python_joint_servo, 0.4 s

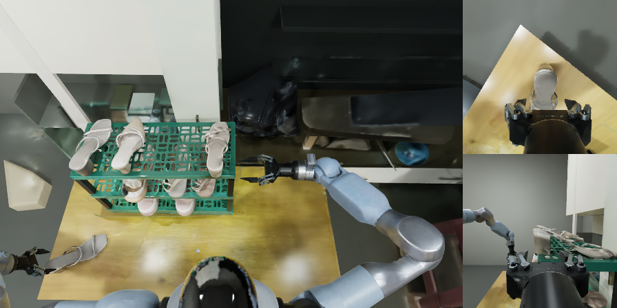R joints -131 -30 82 93 99 24 -60, 460 -58 484, 0 100 0, 100 0 1, 69. L joints 40 4 42 -48 129 30 -62, 198 737 116, 20 -27 -94, 80 60 0, 84. Camera 22 -17 1361, 49 0 -87, 1 -100 1
right.servo_j([-2.284, -0.528, 1.432, 1.626, 1.720, 0.411, -1.051])
right.gripper.move(0.069)
left.servo_j([0.696, 0.078, 0.741, -0.845, 2.249, 0.515, -1.081])
left.gripper.move(0.084)

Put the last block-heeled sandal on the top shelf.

right.gripper.move(0.070)
left.servo_j([0.699, -0.034, 0.739, -0.812, 2.322, 0.499, -1.002])
